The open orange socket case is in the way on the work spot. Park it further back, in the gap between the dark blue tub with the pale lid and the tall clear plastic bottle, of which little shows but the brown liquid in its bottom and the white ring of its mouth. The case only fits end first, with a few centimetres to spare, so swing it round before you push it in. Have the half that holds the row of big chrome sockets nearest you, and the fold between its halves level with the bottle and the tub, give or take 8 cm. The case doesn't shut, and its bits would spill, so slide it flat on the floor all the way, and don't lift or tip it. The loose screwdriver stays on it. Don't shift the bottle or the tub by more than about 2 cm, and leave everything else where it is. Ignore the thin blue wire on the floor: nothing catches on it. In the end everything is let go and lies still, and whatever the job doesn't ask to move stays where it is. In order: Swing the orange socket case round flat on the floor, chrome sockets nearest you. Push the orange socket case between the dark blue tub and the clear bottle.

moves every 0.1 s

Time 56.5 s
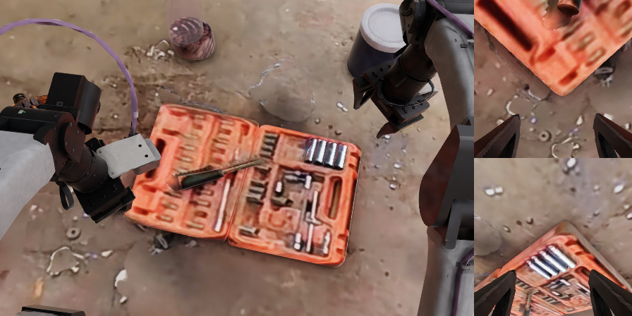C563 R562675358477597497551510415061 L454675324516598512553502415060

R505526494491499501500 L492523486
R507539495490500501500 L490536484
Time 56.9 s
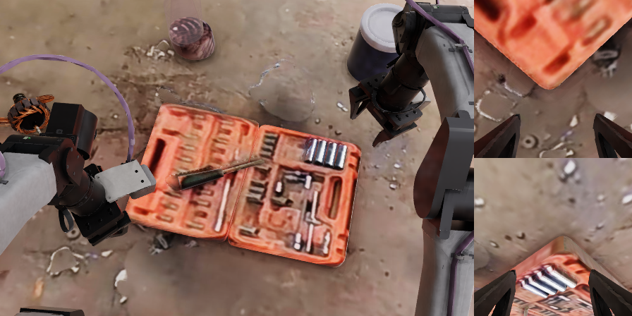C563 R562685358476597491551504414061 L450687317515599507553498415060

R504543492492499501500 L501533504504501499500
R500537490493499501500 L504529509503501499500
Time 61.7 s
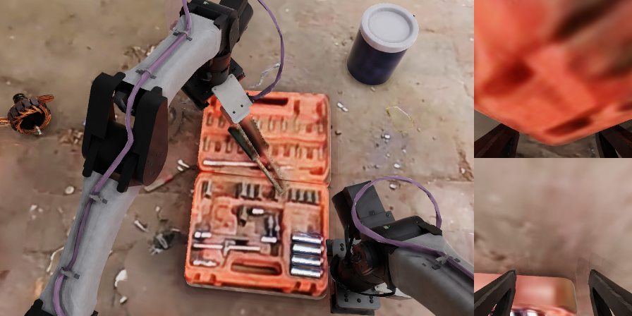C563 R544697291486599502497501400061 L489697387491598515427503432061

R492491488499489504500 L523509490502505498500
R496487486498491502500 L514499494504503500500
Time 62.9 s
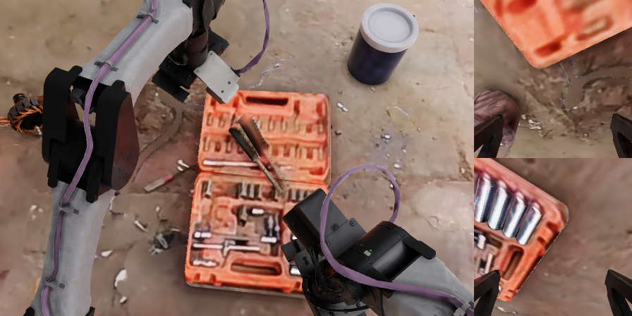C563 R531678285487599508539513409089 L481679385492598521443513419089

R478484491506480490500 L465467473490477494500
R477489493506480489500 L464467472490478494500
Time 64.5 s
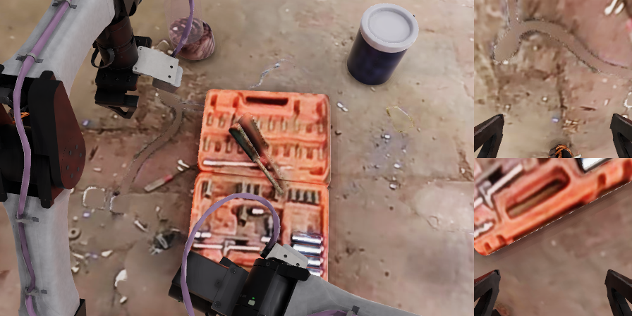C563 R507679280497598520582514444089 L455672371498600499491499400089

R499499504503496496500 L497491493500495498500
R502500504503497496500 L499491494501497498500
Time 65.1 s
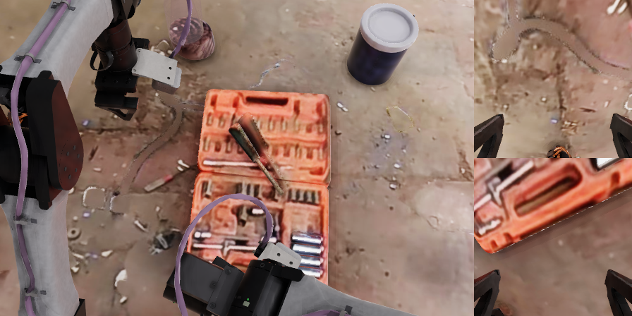C563 R505679281495598521583516446089 L454673371498600500493500400089

R504501499 L500499498
R505501498 L499499497
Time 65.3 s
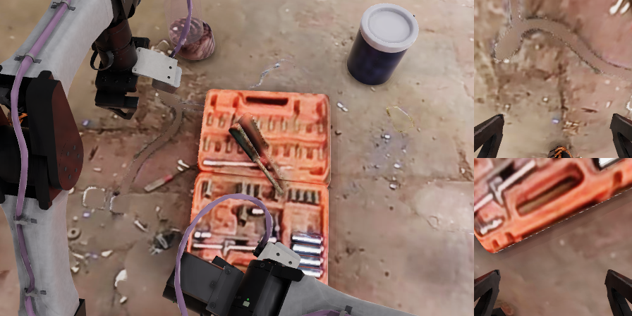C563 R505679281495598521582516446089 L454673372498600501493501400089

R505501498 L499499496
R505501497 L499499496
R506501497 L499499495
R506501498 L499499495
R506501498 L499499495
R506501498 L499499495
R505501497 L499499495
R505501497 L499499495
R506501497 L499499495
R506501498 L499499495
R506501498 L499499495
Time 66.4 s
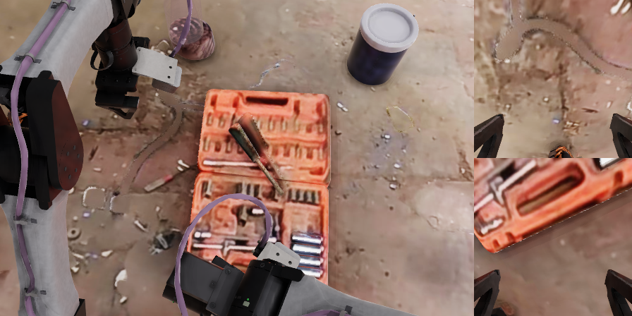C563 R505679281495598521582517446089 L454673372498600501493501400089

R506501498 L499499495
R506501497 L499499496
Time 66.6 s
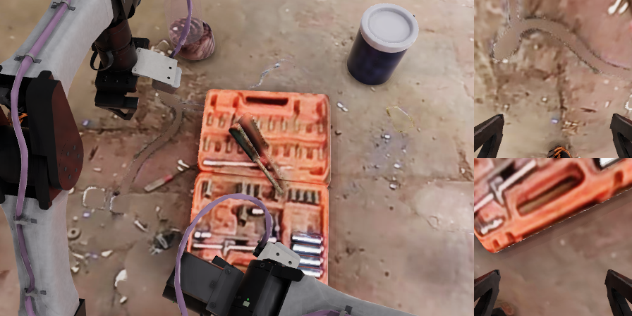C563 R505679281495598521582517446089 L454673371498600500493500400089

R506501497 L500499497
R505501497 L500499498
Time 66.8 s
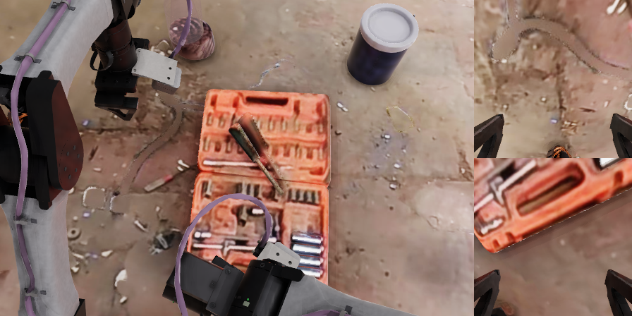C563 R505679281495598521582516446089 L454673371498600499493499400089

R506501498
R506501498
R506501498
R505501497
R505501497
R505501498
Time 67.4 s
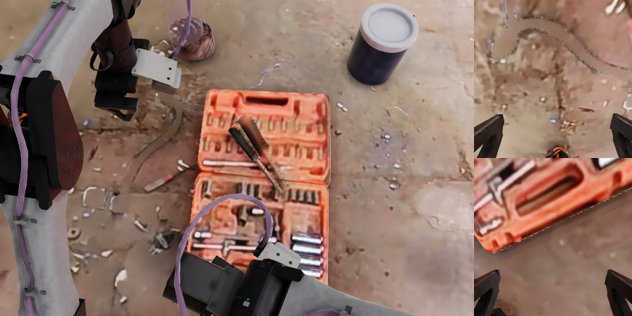C563 R505679281495598521582516446089 L454673370498600499493499400089

R505501498
R505501498
R505501498
R508506499501494495500
R511513499503487492500
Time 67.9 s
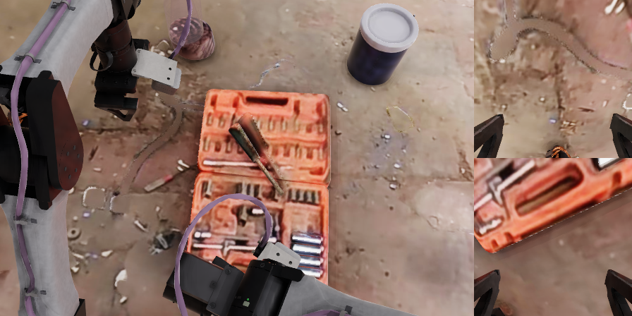C563 R505680281495598521584515447089 L454673370498600499493499400089

R514521500505481490500
R514525503506477488500
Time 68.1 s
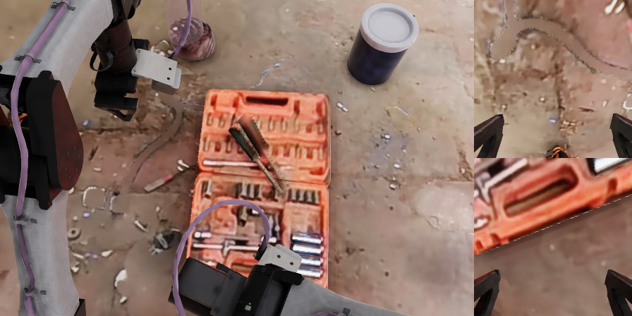C563 R508683280499598521588511454089 L454673370498600499493499400089

R510524506507475488500
R506522508508474488500
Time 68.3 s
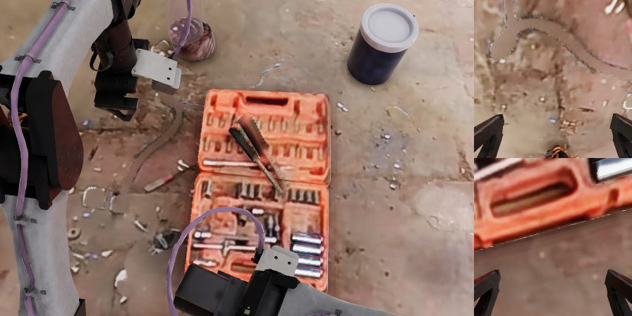C563 R510687280502597523593507465089 L454673370498600499493499400089

R503520509508475489500
R502519509508476490500
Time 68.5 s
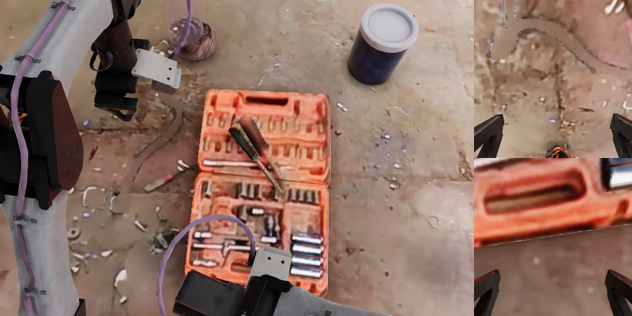C563 R510691281504597525597503476089 L454673370498600499493499400089

R501521509507482493500
R501523509506488495500
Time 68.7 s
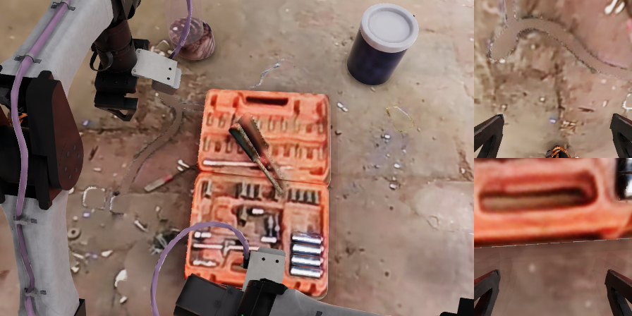C563 R511694282505596527599499484089 L454673370498600499493499400089

R500518508505492497500
R498511509504495499500
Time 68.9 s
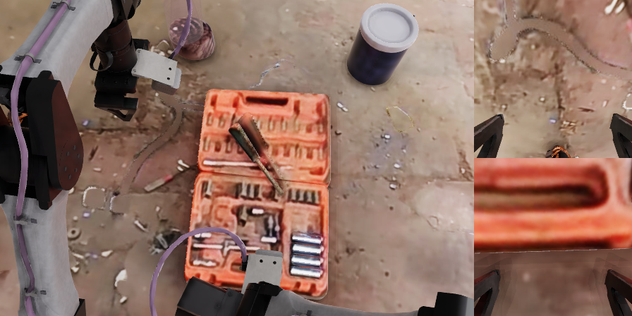C563 R511697282506596528599498487089 L454673370498600499493499400089

R497505511504497500500
R499504513504498499500
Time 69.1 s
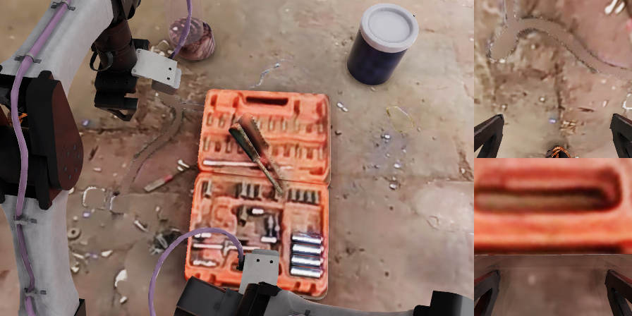C563 R510698283504596529599499488089 L454673370498600499493499400089

R501505514505499498500
R502503515506500498500
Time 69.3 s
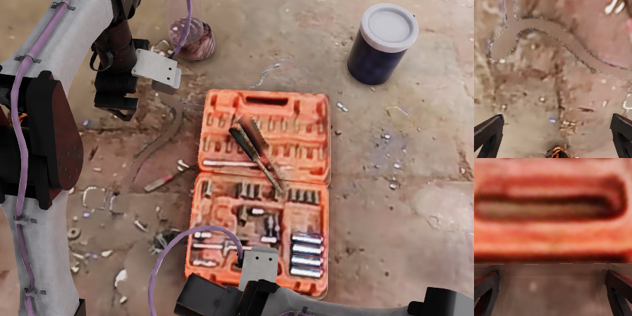C563 R509699284504595530599500488089 L454673370498600499493499400089

R502501519509501498500
R504499524511502497500
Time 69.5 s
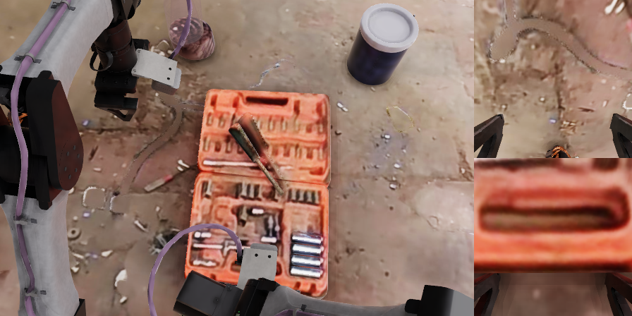C563 R509699286504594533599500488089 L454673370498600499493499400089

R505498527512502497500
R506495529513503497500
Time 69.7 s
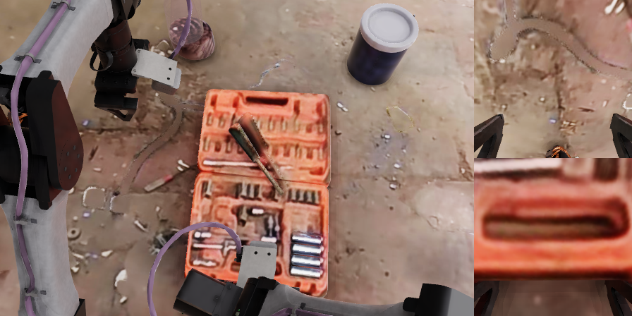C563 R509699287504594534599500488089 L454673370498600499493499400089

R506494537513505497500
R505493545513507497500
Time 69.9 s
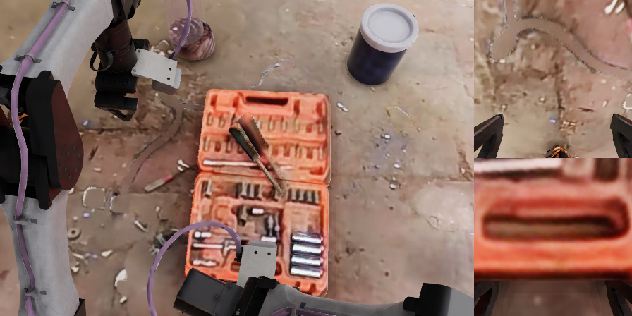C563 R509699287504594533599500488089 L454673370498600499493499400089

R504493558513508497500
R504491575516511497500
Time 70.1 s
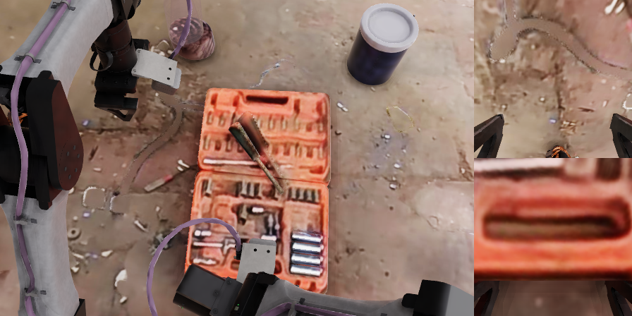C563 R508698289504595531599500487089 L454673370498600499493499400089

R505491584516511497500
R508493582518510496500
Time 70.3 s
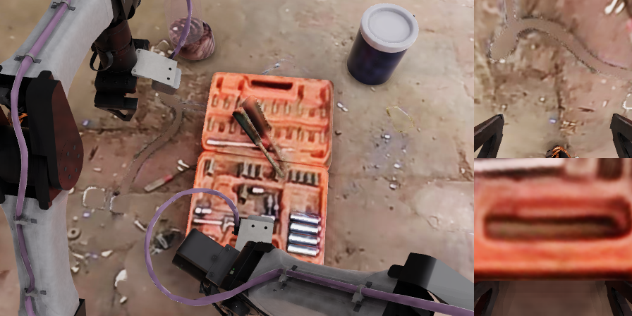C563 R508698299505595532599501483089 L454673370498600499493499400089

R510494574517508496500
R514490578518509495500
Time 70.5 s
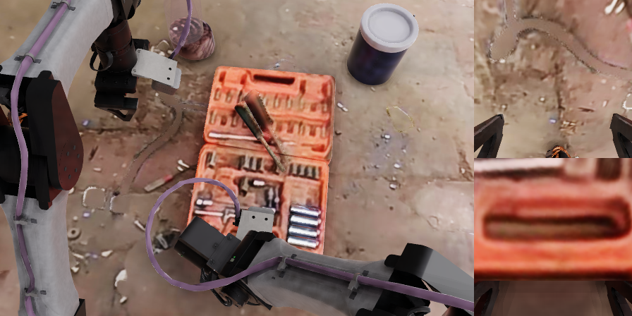C563 R508699302505595532598501482089 L454673370498600499493499400089

R511491572517508496500
R517488580520509495500
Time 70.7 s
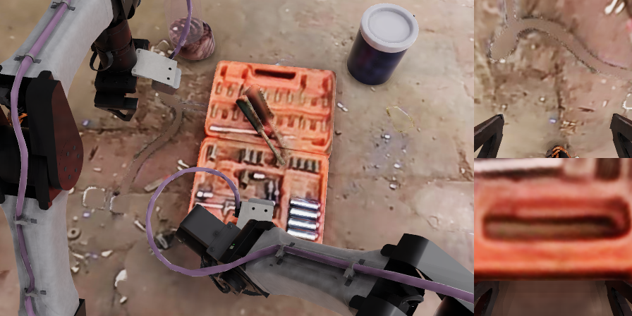C563 R508698306506595532598500482089 L454673370498600499493499400089

R514489572517507496500
R516491574519507496500
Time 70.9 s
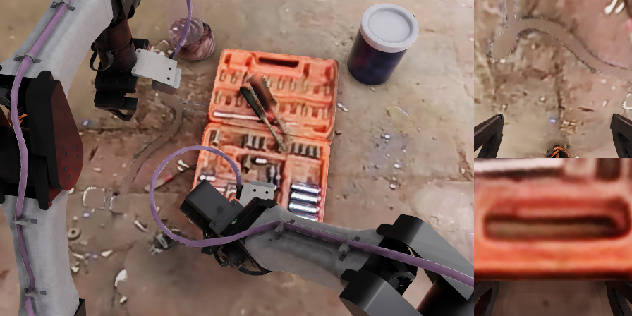C563 R508698313506594533598501480089 L454673370498600499493499400089

R516492568518506496500
R517491577518506495500
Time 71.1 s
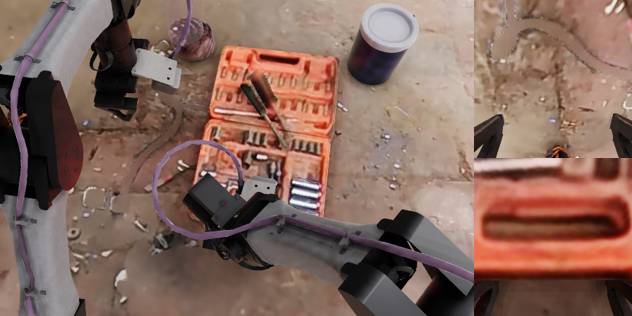C563 R509699314506594532598501480089 L454673370498600499493499400089

R519489579519507495500
R517488572518506496500
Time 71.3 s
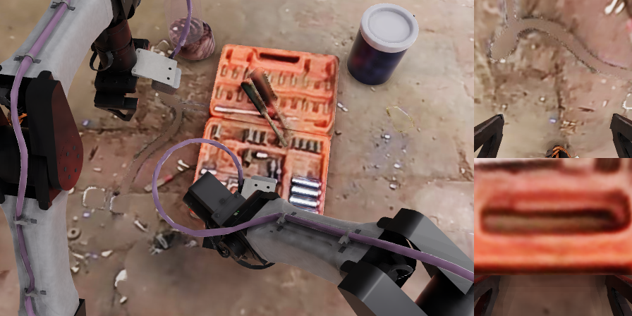C563 R508699314506595531598501481089 L454673370498600499493499400089

R519489578521507495500
R518491574520507495500
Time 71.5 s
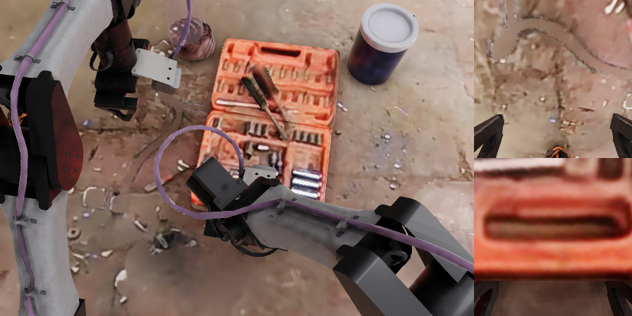C563 R510698321506594533598501480089 L454673370498600499493499400089

R518490567520506495500
R517491564517505496500
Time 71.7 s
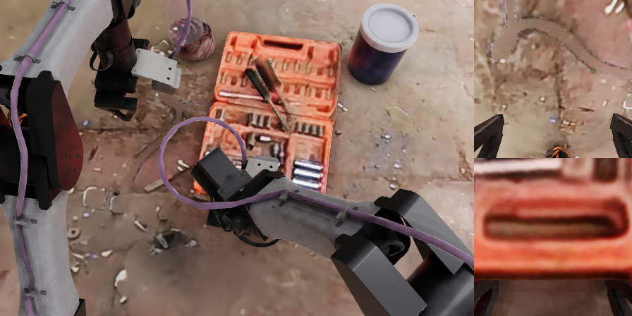C563 R510698325507593535598501479089 L454673370498600499493499400089

R519490573517504496500
R521489576518505496500
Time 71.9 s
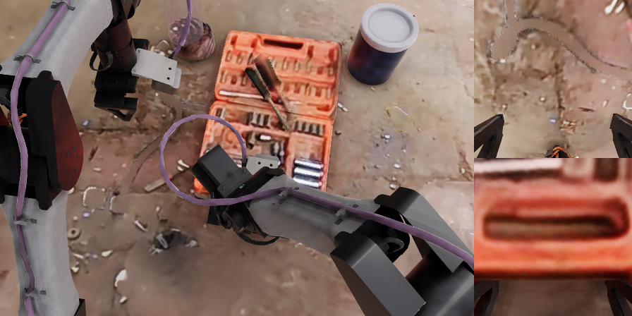C563 R511698326507594534598501479089 L454673370498600499493499400089

R518490571517504496500
R520488571519505495500
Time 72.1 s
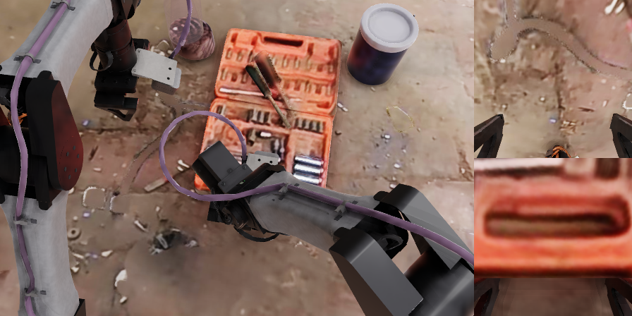C563 R511698328507594534598500480089 L454673370498600499493499400089

R522487580518504496500
R523489578519503496500
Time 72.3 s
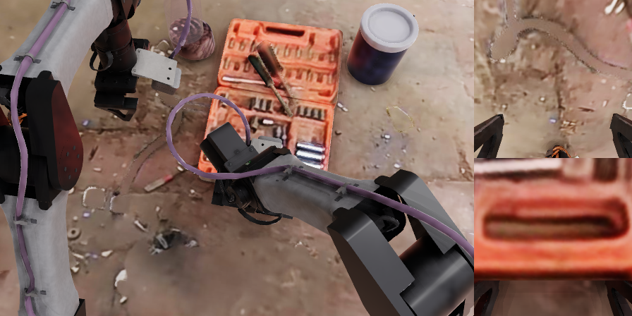C563 R513698335507593535598501480089 L454673370498600499493499400089

R522490576518503496500
R521491579518503496500
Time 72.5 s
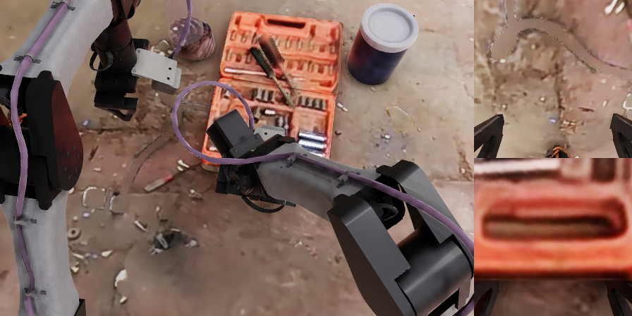C563 R514698341507593536598501480089 L454673370498600499493499400089

R521491581518502496500
R523489582518502496500
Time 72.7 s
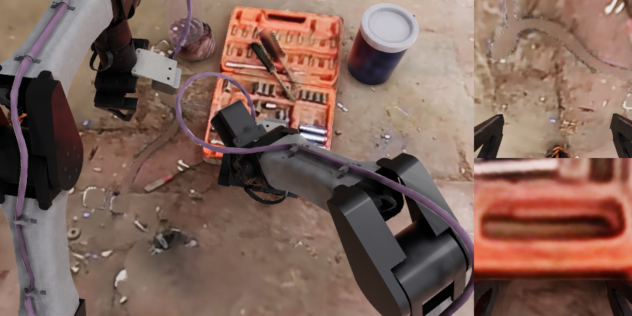C563 R515698343507593536598501480089 L454673370498600499493499400089

R521489579519502496500
R523491579520502496500
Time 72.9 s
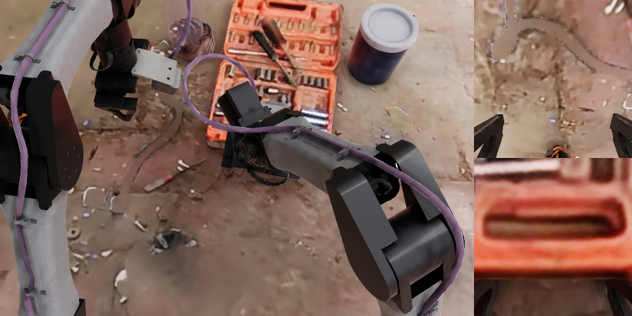C563 R517698354507592538598501481089 L454673370498600499493499400089

R520493567517502496500
R516495566515503497500
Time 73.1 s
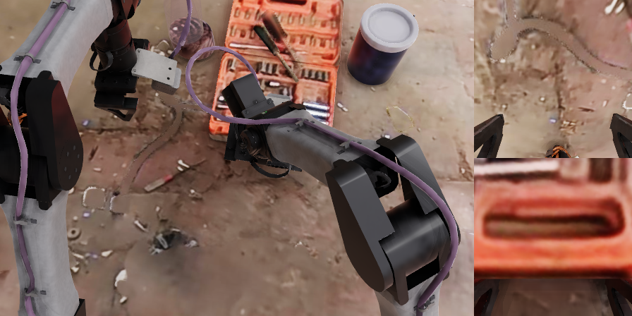C563 R517698358507592539598501482089 L454673370498600499493499400089

R517494564515503497500
R517496558515503497500
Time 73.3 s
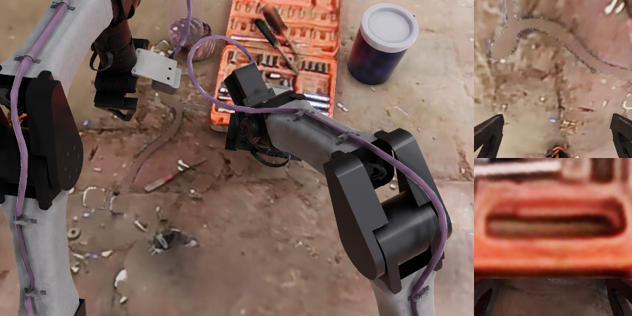C563 R518698363507592540598501482089 L454673370498600499493499400089

R511498533509501497500
R505498511504499497500
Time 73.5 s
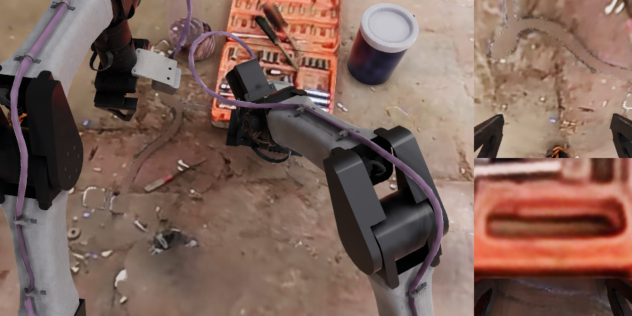C563 R518698364507592540598501482089 L454673370498600499493499400089

R504498506503499497500
R501491494501499497500
R498484481498498497500
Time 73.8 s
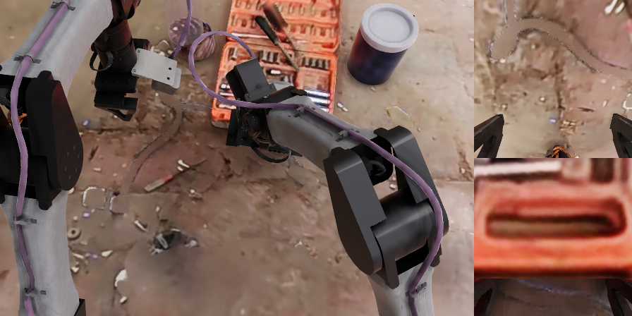C563 R518698364507592540598500482089 L454673370498600499493499400089

R498481477498498497500
R496466472499498498500
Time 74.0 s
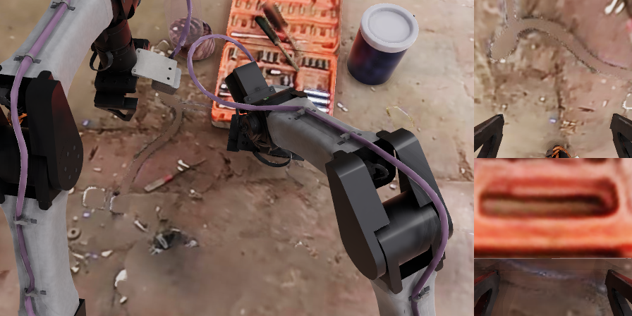C563 R518697360508593536599498483089 L454673370498600499493499400089

R493452471
R493440473
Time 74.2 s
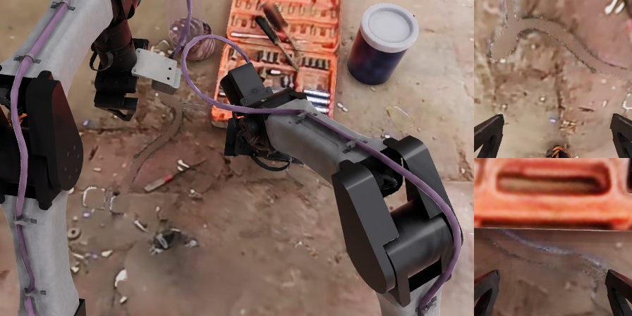C563 R517691355507593536599498485089 L454673370498600499493499400089

R494435475503501500500
R497442479502502499500
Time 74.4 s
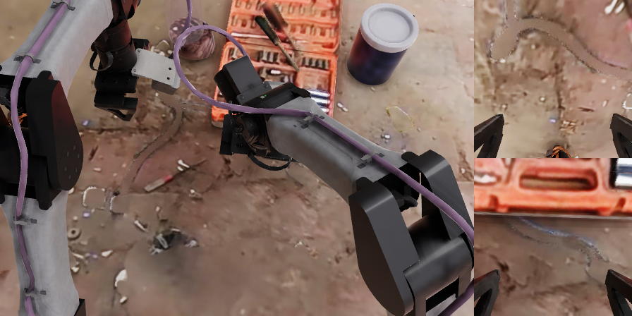C563 R515682352507593537599499486089 L454673370498600499493499400089

R499448483501502499500
R500463490502502499500
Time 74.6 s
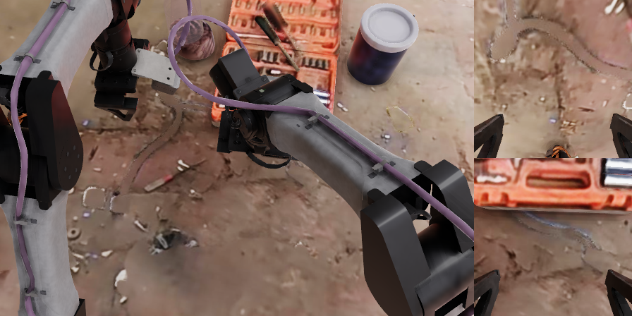C563 R515676349507593537599498486089 L454673370498600499493499400089

R502476493502502499500
R501486497502502499500
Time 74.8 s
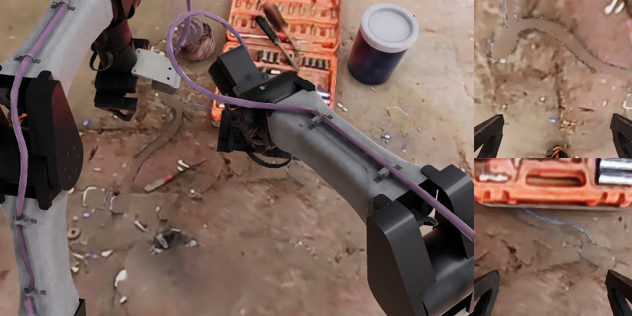C563 R515674348508593535599497485089 L454673370498600499493499400089

R500490499503502499500
R500500500500500500500
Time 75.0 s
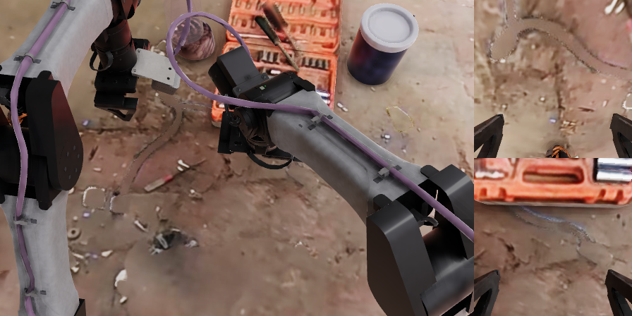C563 R515675347508593535599497485089 L454673370498600499493499400089

R500500500
hold
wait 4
